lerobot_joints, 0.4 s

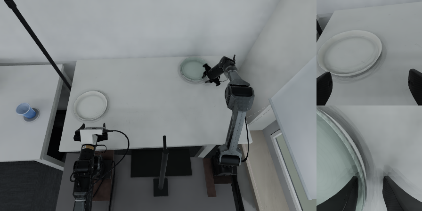R joints -6 129 -98 21 51 36, 497 -298 22, 27 23 -94, -77 -53 -35, 27. L joints 0 0 2 1 25 -1, 172 308 112, 92 6 -39, 3 -100 -7, 88. Camera -173 21 952, 47 -2 -88, -3 -100 1
{"right_j1.pos": -6.4, "right_j2.pos": 129.5, "right_j3.pos": -97.6, "right_j4.pos": 21.1, "right_j5.pos": 50.6, "right_j6.pos": 35.7, "right_grip.pos": 31, "left_j1.pos": -0.2, "left_j2.pos": -0.4, "left_j3.pos": 1.5, "left_j4.pos": 1.1, "left_j5.pos": 25.4, "left_j6.pos": -0.7, "left_grip.pos": 100}

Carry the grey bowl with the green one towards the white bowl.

{"right_j1.pos": -6.0, "right_j2.pos": 129.7, "right_j3.pos": -97.9, "right_j4.pos": 21.9, "right_j5.pos": 49.7, "right_j6.pos": 35.6, "right_grip.pos": 32, "left_j1.pos": -0.2, "left_j2.pos": -0.4, "left_j3.pos": 1.5, "left_j4.pos": 1.1, "left_j5.pos": 25.4, "left_j6.pos": -0.7, "left_grip.pos": 100}
